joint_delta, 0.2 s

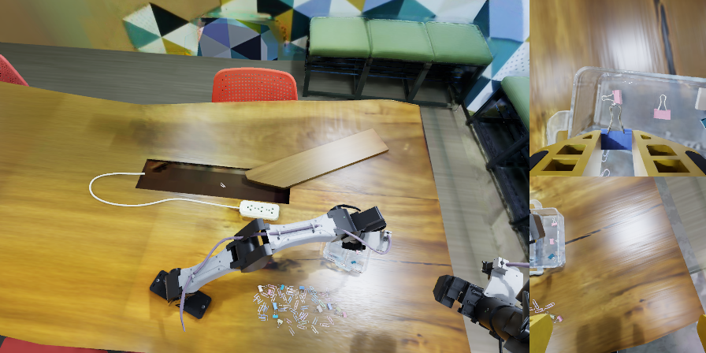R joints -13 78 99 -85 -6 -11, 276 -354 311, 46 1 -89, 0 -100 -1, 94. L joints -48 146 135 -48 1 36, 412 -146 73, 34 -38 -86, -94 -16 -30, 18. Camera -1 6 968, 46 23 -86, 45 -89 0

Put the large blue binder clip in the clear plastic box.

R500500500500500500501 L493533523491497488482
